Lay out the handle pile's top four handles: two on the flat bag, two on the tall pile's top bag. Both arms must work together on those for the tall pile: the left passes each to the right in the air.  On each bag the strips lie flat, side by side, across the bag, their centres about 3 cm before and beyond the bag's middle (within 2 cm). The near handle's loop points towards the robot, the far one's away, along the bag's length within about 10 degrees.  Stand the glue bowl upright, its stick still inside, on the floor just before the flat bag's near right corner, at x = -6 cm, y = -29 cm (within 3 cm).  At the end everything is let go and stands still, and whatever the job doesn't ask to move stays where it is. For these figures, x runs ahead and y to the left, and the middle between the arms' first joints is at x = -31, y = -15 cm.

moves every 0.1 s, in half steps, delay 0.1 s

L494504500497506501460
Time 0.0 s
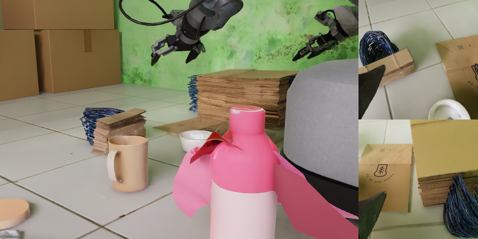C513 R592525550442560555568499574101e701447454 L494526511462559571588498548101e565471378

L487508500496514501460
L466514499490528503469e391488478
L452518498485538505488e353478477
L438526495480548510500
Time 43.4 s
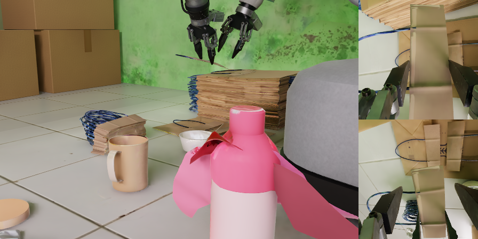C513 R538522564459591497562526426065e640398578 L523527551518587547565525428047e477432436

R503502497
hold
R504500501
R504500501
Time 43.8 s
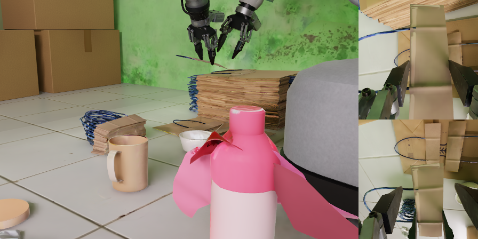C513 R537522563459591497564527428065e639397578 L523527551519587546565524428047e477432437

R504502501
R503502503
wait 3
R494518500
R485536499
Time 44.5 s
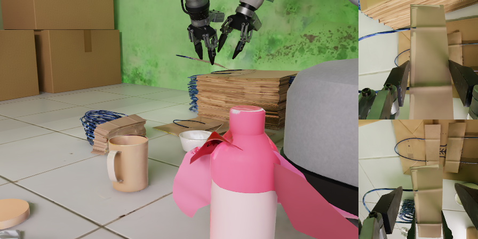C513 R538522564459591498564527428065e638398578 L523527551519587546565524428047e476432437

R480548495
R480548497
R487528500
R494510498
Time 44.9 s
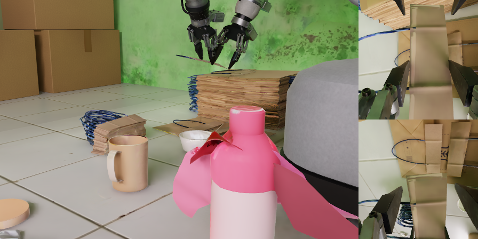C513 R535531563459591498565527429065e633402577 L523527551519587546565524428047e476432437

R496500501
R497500497
R497500497
R497500497
R497500497
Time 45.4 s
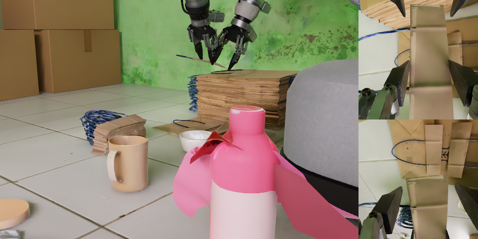C513 R534531564459591498564527428065e633403577 L523527551519587546565524428047e476432437

hold
R498500499502500501467
R500500500502500501467
R501500496501500498476
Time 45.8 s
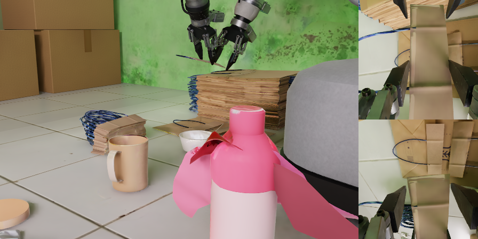C513 R534531564459591499564528429052e633403577 L523527551519587546565524428047e476432437

R501500498500500500486
R501500498498500499486
R501500498498500499486
hold
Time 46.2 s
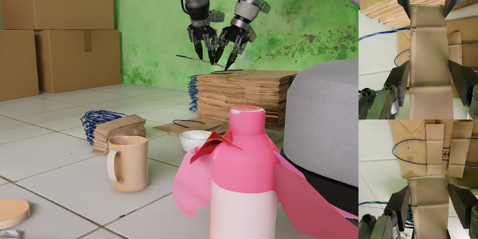C513 R534531564459591499564528429047e632403577 L523527551519587546565524428047e476432437

hold
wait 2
L499500502500500500514
L499500502500500500510
L499500502500500500507
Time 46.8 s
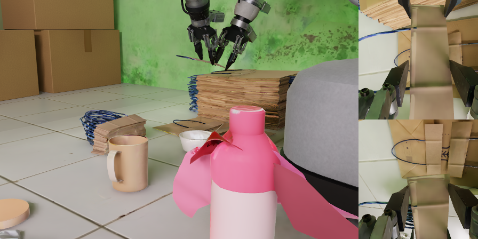C513 R534531563460591498564527428047e632403577 L523527551519587546565524428052e476432437

hold
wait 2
L498488493
L496478486
L485478465497496497500
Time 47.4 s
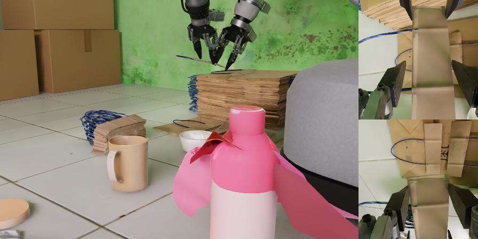C513 R534531563460591498564527428047e632403577 L523525550519587546565525428056e476431436

L476482447494494494500
R503498503502508501490 L463508430489490488500e486470444
R506496506501516498490 L458528421487488483500e490476444
R516496503499536496490 L450556412485486482500
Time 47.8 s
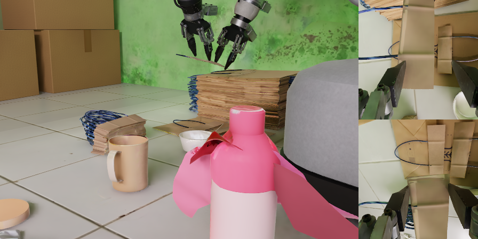C513 R534531564459591501561528426047e633404577 L518524540523587544570516431056e474427427

R518492510499552496490 L449574412483484481500
R524492504498566495490 L458590409483484481500
R524490509498576495490e509548493 L458590415485484482500
R526492505498578495490e487534493 L460594416485486482500
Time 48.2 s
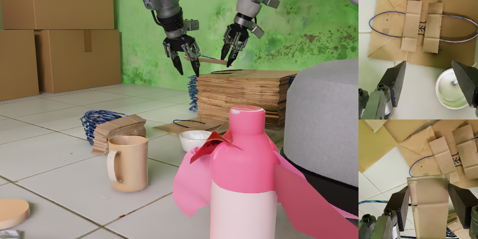C513 R539529569467593517525526407047e637411576 L509536525530587539578501437056e474427418

R525490513498576493490 L459596419486486485500
R526494511496578494490 L465592426488486485500
R524498517497580497490 L470588430490488486500
R524500517495580496490e457506495 L479566450493492491500
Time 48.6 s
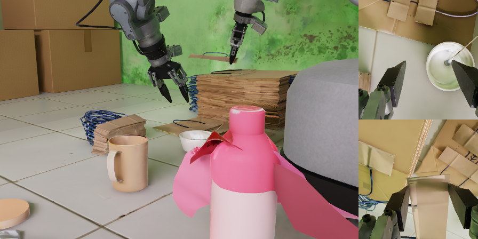C513 R545527572485594530469525408047e634419575 L501553512537585536582488445056e476431415

R525500519495580496490e456494497 L487546464493496495500
R525496532498578495490 L500522481
R527502526495580496490 L505512487
R526506522494582500490 L508508490
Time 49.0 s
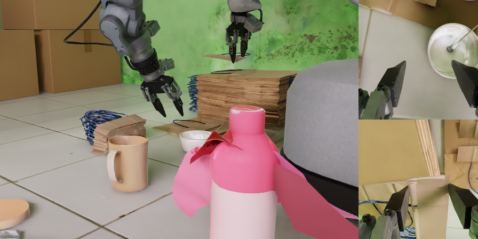C513 R551527576506596529423523441047e627421574 L498560507538585535583484447056e477433415

R527510520494582500490e482496498 L508508490
R526512522494582500490e485488501 L508506490
R525508530496580501490 L508506488
R529510527496582501490 L505504491
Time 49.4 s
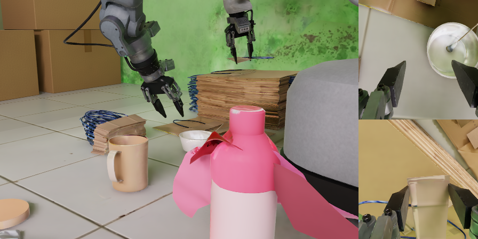C513 R556528579520597515402521494047e624422573 L499560507539585535583484447056e477433415

R530514523495582502490e512502502 L504504495
R525516519495570502490e513494505
R524512528497560501490
R515508516497542501490
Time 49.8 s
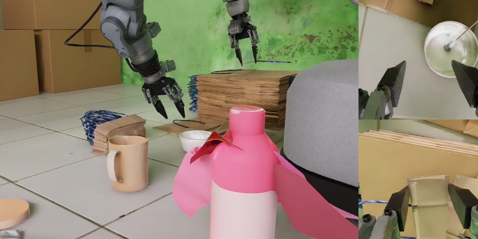C513 R561530583523597500413520546047e627422573 L499561506539585534583483447056e477434415

R510508508499528502490
R503506499499512502490e501486504
R501504498e496484505
R502500505
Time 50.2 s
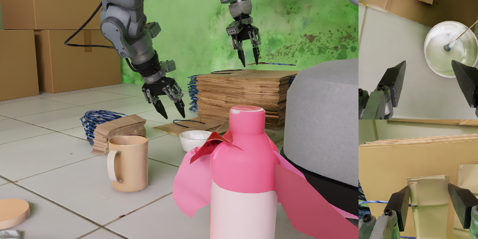C513 R563532584521598495423520560047e629422573 L499561506539585534583483447056e477434415

hold
hold
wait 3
R500510500 L507520509500500500476
R500520500 L517542517500500500476
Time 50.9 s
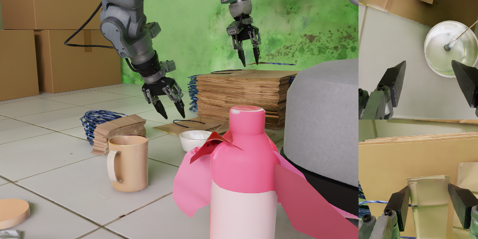C513 R563532585521598495422520560047e628421574 L499561506539585534583483447052e478435416

R503530497 L528556523501500498484
R505532498e485498499 L524560521
R505526498e483492500 L515550516
R504518506 L512540515
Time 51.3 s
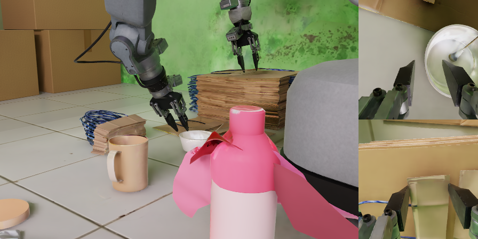C513 R563537584521598495422520560047e626422573 L505572511540585535583482447033e481441422

R501510503 L505524510
R501508498 L504516506
R503506497 L499508504
R503506497e496492501 L501502503
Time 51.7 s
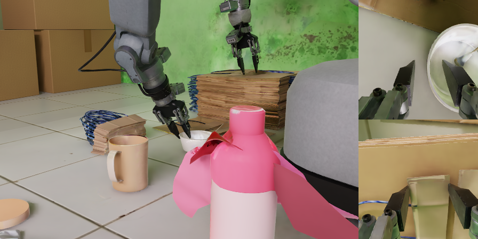C513 R563538585521598495422519560047e625422573 L506577512540585534583482448033e483445426

R503504497e495492502
hold
hold
hold
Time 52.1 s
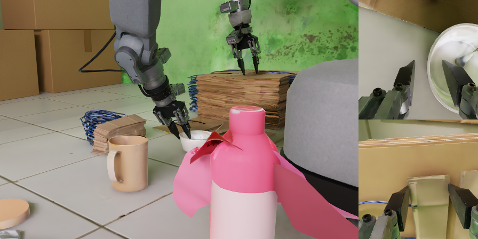C513 R563539585521598495422520560047e624421573 L506577512540585534583482447033e483445426

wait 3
R500500500500500500514 L499500502500500500467
R500500500500500500512 L499500502499500502467
R500500500500500500509 L499500502499500502479
hold
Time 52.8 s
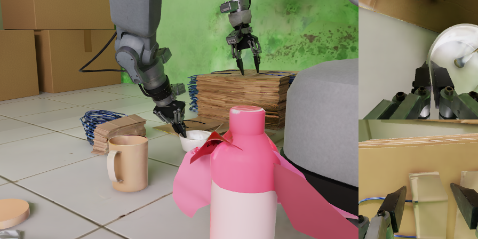C513 R563539585521598495422520560056e624421573 L506577513539585534583483448003e483445426

hold
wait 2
R500464500 L498482499
R500426500 L498462499
R494410504 L499452504
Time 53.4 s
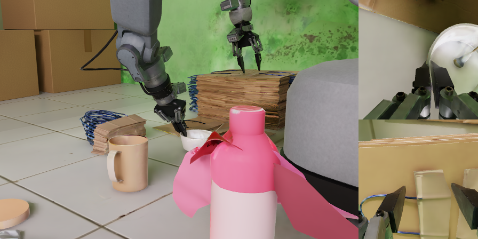C513 R564535584522597495422521560057e625419574 L506575512539586534583483448003e482444425

R493416502 L503452510
R494442498e503446510 L505462510
R496462501e494450506 L501474509
R502482507 L502484507
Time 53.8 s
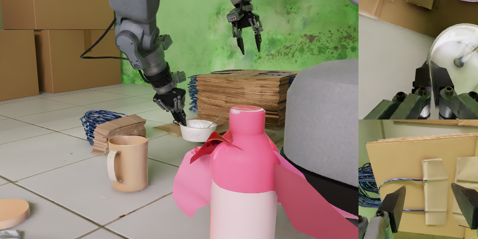C513 R563521584521598494422520560057e628409576 L506568512539586533583483447003e480440422

R501494504 L500490506
L500492506
L500494506
L498494506
L498494506
L498494506
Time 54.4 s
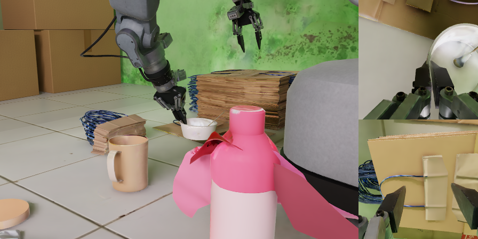C513 R563519585521598495422520560057e628406576 L506567512539586534583483447003e479439421

L501496504
hold
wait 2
L510498501
L518496504501498498498
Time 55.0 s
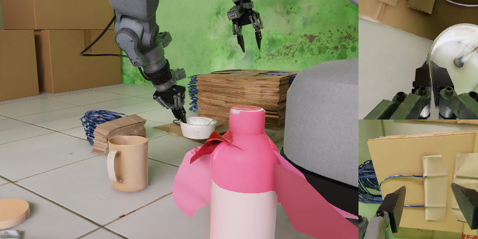C513 R563519585521598495422520560057e628406576 L506567513539586534583483447003e479439421

L536494511501496498498
L552496510498494499498
L585496513498494499498
L601494519501492498498
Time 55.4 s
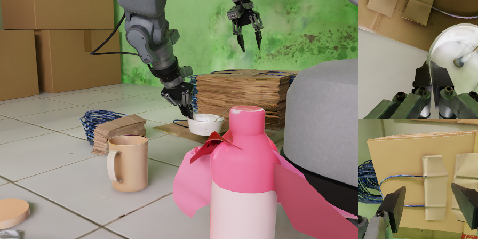C513 R563519585521598495422520560057e628406576 L512565516537586536586483451003e480440421

L619492523501492496498
L618496521499492497498
L619498523499492497498
L617500523501492498498e536552511
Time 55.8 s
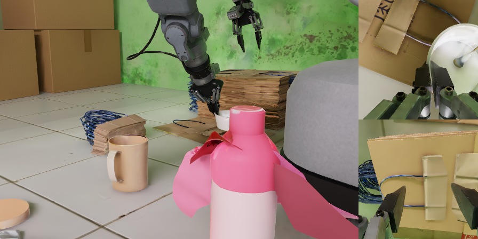C513 R563519585521598495422520560057e628406576 L533564521534586539589484458003e484446422

L617504523501492498498e542556513
L618506521499490496498
L615510522499490496498
L610516520499492497498
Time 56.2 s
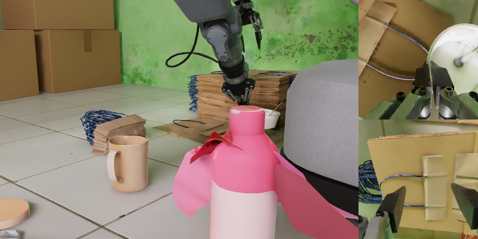C513 R563519585521598495422520560057e628406576 L554564528531585542592484464003e492457426

L598524516499492497498
L585534513498492499498
L561542507498494499498e536526536
L550542503e525516537
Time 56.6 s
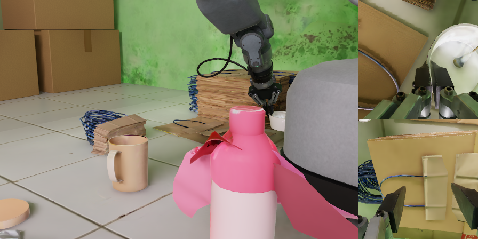C513 R563519585521598495422520560057e628406576 L573568532530585544594482470003e502466432

L518542498
L504536499499498502498
L501526496
L508518490e500498513
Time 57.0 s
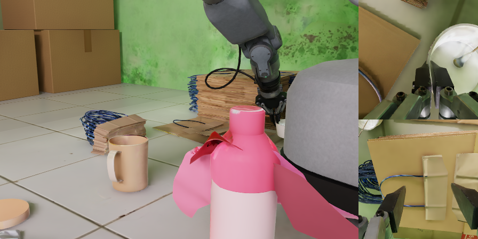C513 R563519585521598495422520560057e628406576 L576575534529585544594483471003e505468436

L510510491e497496514
L501504496
L499502502
hold
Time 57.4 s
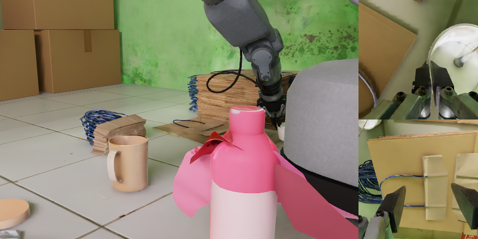C513 R563519585521598495422520560057e628406576 L577576532529585544594482471003e505468437

hold
L503500499499500502528
L500500500499500502528
L504500499500502500521
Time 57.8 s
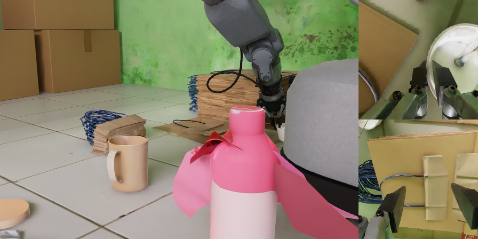C513 R563519585521598495422520560057e628406576 L577576532529585544594483472016e505468438

L503500499500502500506
hold
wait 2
L496490499
L495482496
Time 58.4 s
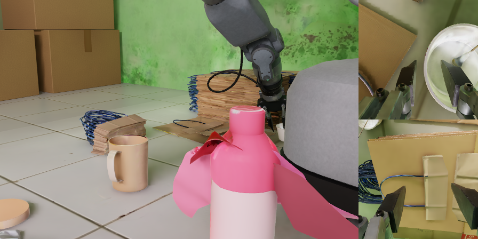C513 R563519585521598495422520560057e628406576 L577576532529585543594483471030e505468438

L489458494
L486438493
L485426495
L489426494e458464493
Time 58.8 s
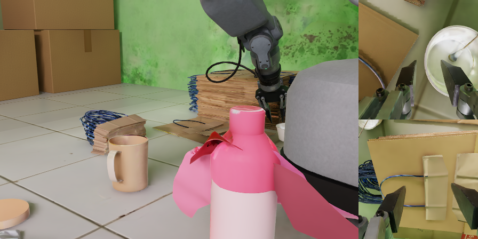C513 R563519585521598495422520560057e628406576 L575568530529586543594483471030e501465435

L493444495e463466504
L494462498
L498484495
L499496497
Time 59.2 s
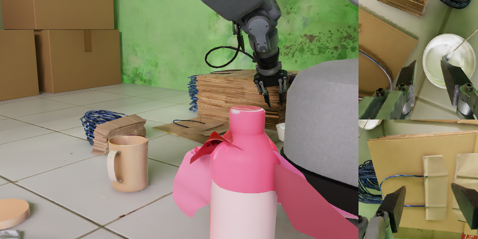C513 R563519585521598495422520560057e628406576 L573558530529585543594483471030e495460434

hold
hold
hold
hold
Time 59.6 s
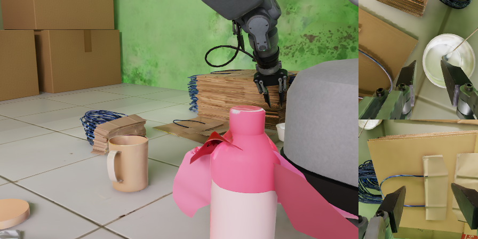C513 R563519585521598495422520560057e628406576 L573558530529585543594483470030e495459434

hold
hold
hold
hold
